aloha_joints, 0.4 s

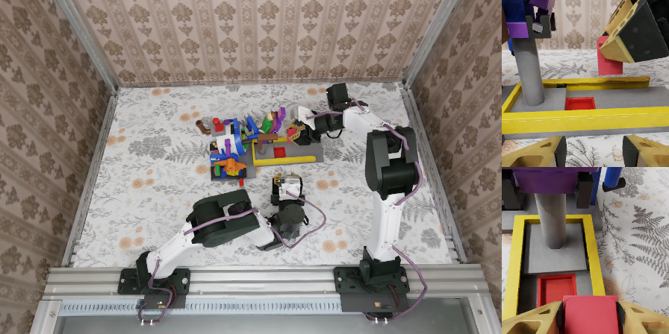R joints 8 122 89 -34 -52 -71, 446 -110 92, 12 81 -57, 99 -6 13, 31. L joints -70 136 62 72 -71 -3, 299 -83 65, 100 -1 -4, -1 -100 2, 35. Camera -158 1 948, 49 3 -87, 0 -100 -3
[-1.224, 2.376, 1.085, 1.257, -1.231, -0.051, 0.38, 0.143, 2.130, 1.558, -0.593, -0.910, -1.239, 0.33]

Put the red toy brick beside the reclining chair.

[-1.224, 2.376, 1.085, 1.257, -1.231, -0.051, 0.37, 0.170, 2.199, 1.651, -0.796, -0.941, -1.354, 0.00]
